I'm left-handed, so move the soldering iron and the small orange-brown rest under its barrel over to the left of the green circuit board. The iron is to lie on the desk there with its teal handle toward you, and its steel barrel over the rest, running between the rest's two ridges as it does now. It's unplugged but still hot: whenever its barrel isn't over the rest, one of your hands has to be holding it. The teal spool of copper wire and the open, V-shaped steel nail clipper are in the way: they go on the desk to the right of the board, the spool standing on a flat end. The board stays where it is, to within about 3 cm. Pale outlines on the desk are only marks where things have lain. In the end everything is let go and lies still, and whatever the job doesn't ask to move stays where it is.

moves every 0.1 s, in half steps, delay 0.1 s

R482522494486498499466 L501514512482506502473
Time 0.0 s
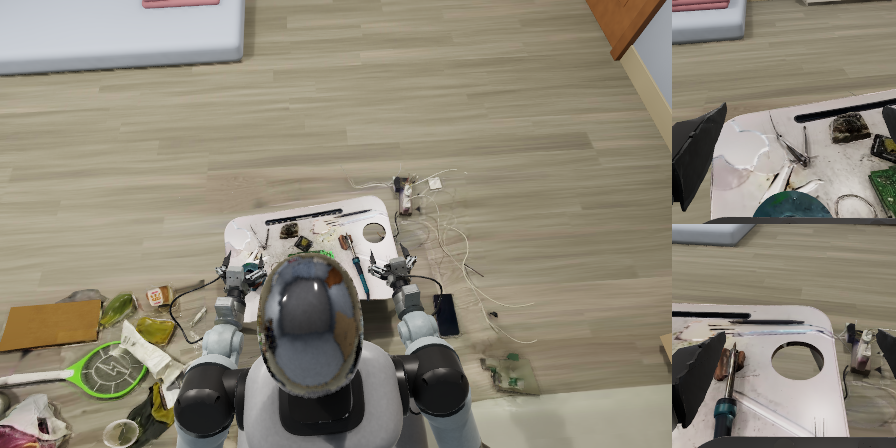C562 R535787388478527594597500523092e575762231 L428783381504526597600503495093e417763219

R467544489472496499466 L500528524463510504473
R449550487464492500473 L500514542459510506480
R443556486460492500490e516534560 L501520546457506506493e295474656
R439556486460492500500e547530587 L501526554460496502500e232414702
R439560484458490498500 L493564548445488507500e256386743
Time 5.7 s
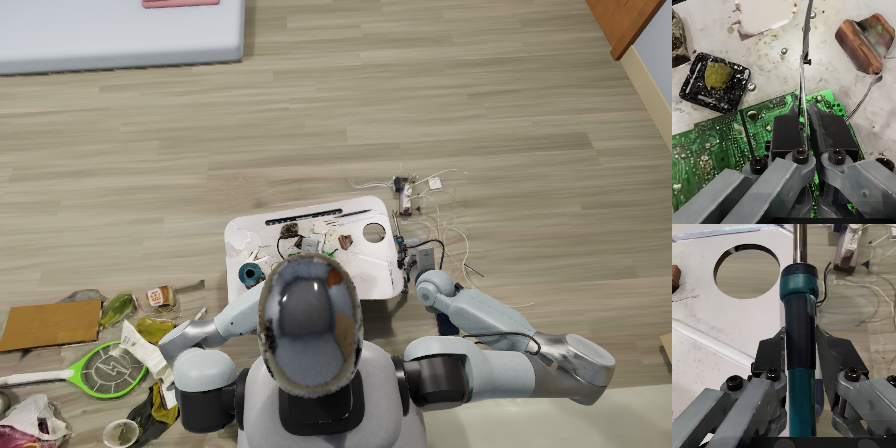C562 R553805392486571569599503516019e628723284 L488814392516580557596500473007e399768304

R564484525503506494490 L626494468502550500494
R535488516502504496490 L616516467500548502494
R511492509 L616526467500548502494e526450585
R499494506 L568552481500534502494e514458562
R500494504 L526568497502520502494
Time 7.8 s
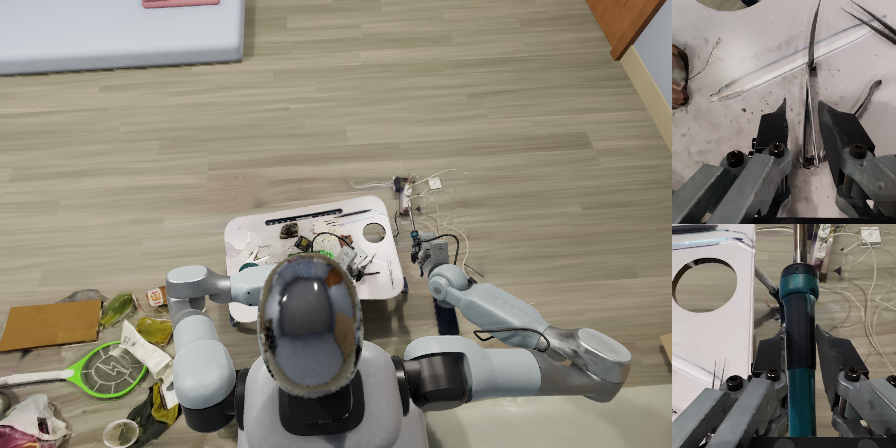C562 R563802396490571570599501513019e631714285 L520821384542580542572500430024e401745335

L469434551509536489540e437382528
L457474570509542487537
L428510591509538491525
L428514595509536491514
L442512579507528493500
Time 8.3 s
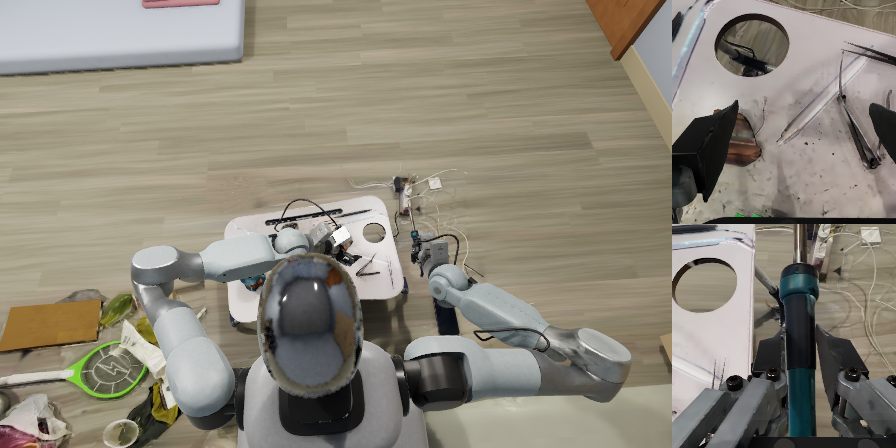C562 R563802396491571570599501513019e631714285 L513811397564571528542498409081e389725338

L451512563506518497500
L476506534504510498500
L493502513
hold
hold
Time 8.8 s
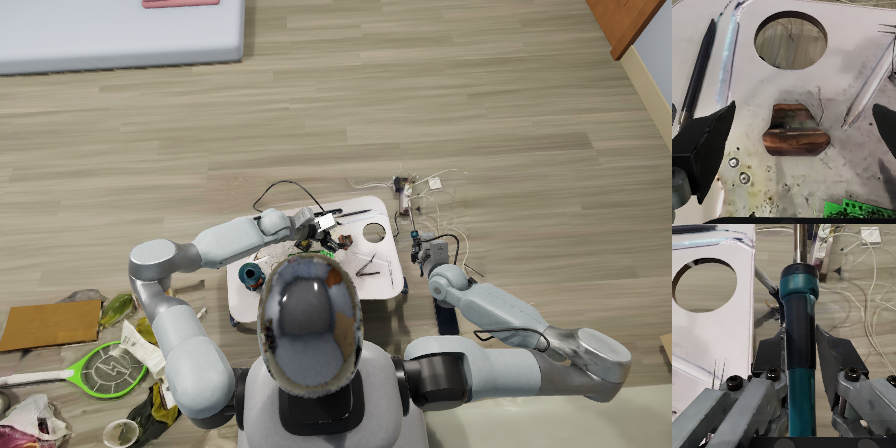C562 R563802396491571570599501513019e631714285 L506812407570568523531500405083e389721340

hold
L502520500500502500495
L500540500500502500495
L494556499
L492558501
L496544502
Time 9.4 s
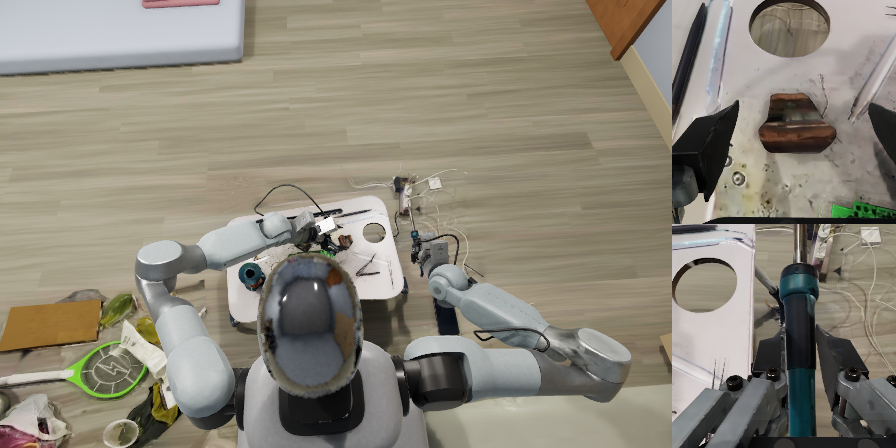C562 R563802396491571570599501513019e631714285 L506818407570568522530500405079e391724340

L496532502
L498522502
L498522500
L498514500500502500460
L498508498500502500460
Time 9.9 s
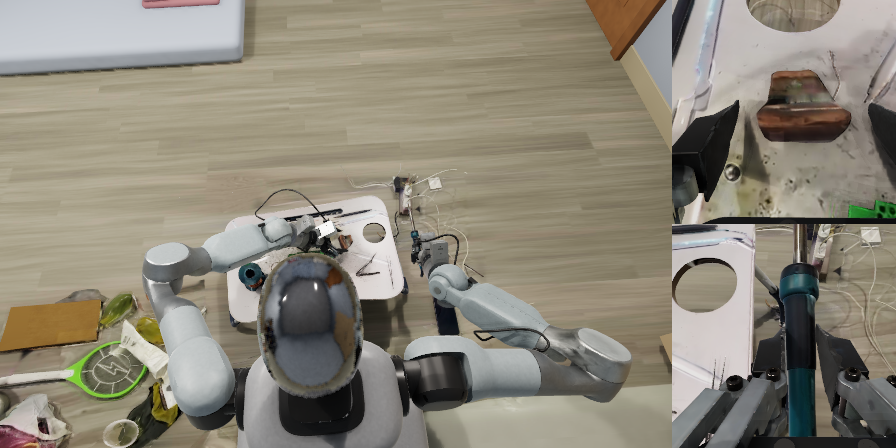C562 R563802396491571570599501513019e631714285 L505826408570568522530500404075e394728340

L498502502500500500460e498510496
L500502500500500500460
L498502500498498500460
L496502500498498502460
hold
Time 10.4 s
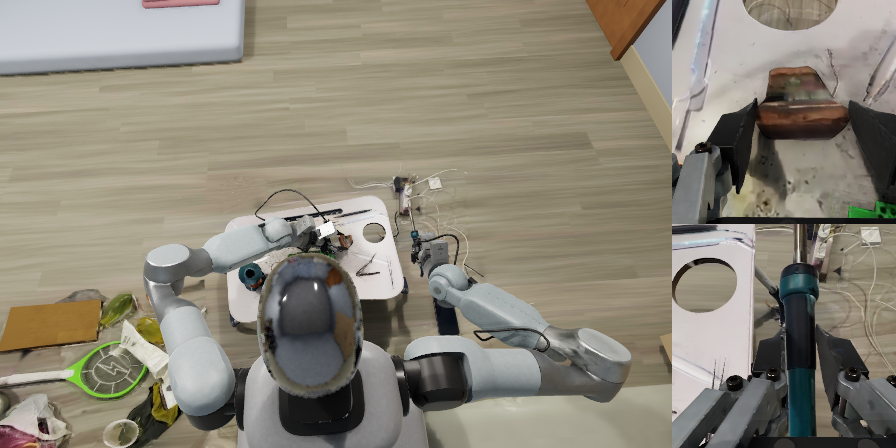C562 R563802396491571570599501513019e631714285 L505827407570568521529500404057e394729340

hold
hold
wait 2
L500490498
L500478498
L492444497
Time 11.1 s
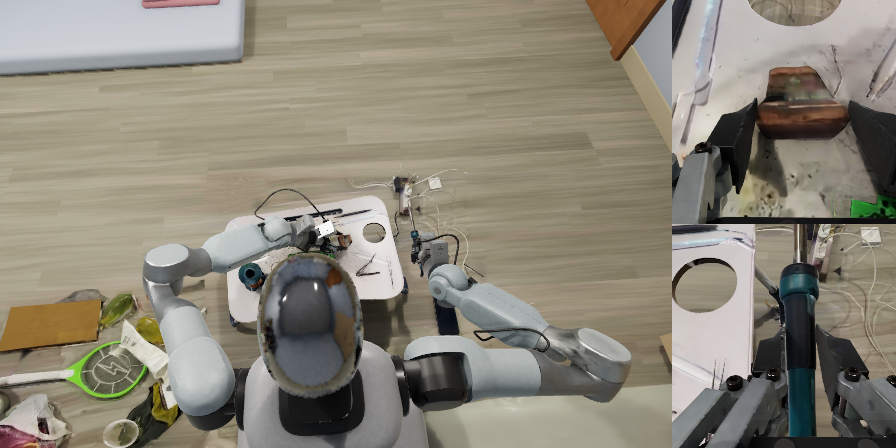C562 R563802396491571570599501513019e631714285 L504827408569569522530500405057e392728339

L488412497
L446422495502500496490
L409452487e427478442
L381484484500498498490e427490430
L387488485
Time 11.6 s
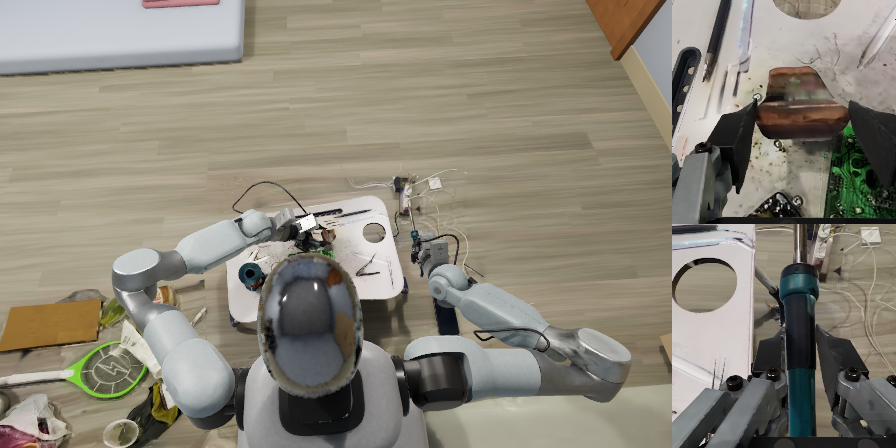C562 R563802396491571570599501513019e631714285 L487814407568569523531500405057e380721332

L387490485500498496490
L383492486500496498490
L378492490
L378492492e462494440
L371496499502496500490e468500442
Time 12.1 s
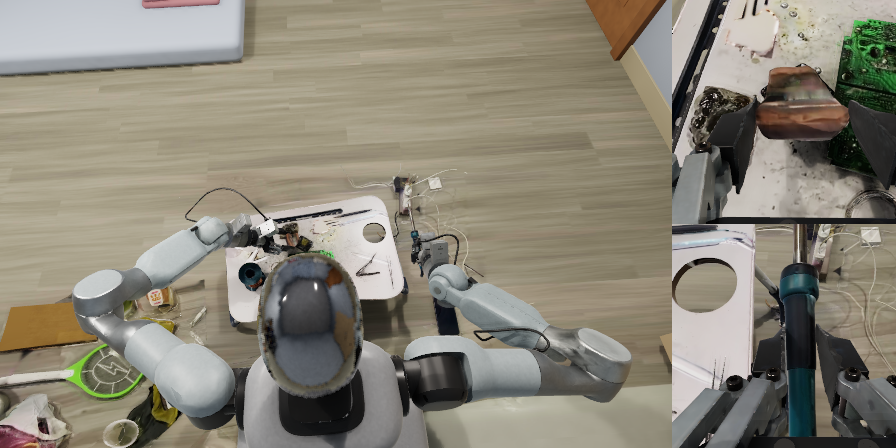C562 R563802396491571570599501513019e631714285 L456813402569569524533499406057e367716316

L367498501502492500490
L371508499500494500490
L371518499
L411546501500496500490
L447568505e512538503
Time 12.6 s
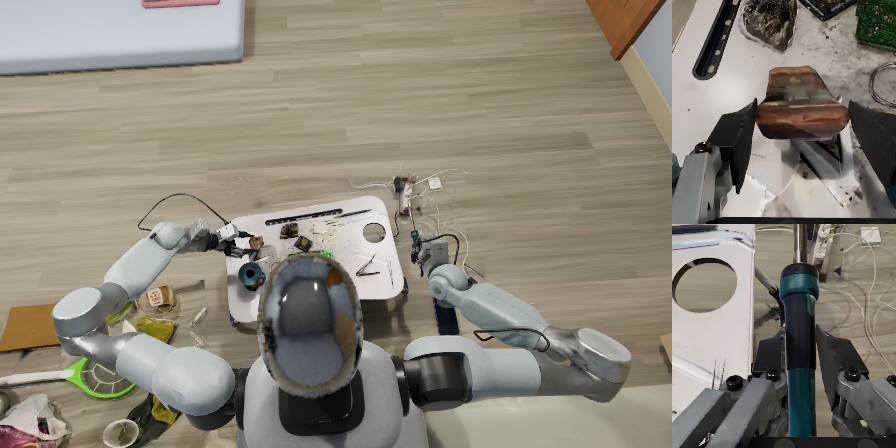C562 R563802396491571570599501513019e631714285 L425816401568568526536500407057e361716306

L488556501e513538509
L495532506
L497512510
L499506508
L499502506502498500522
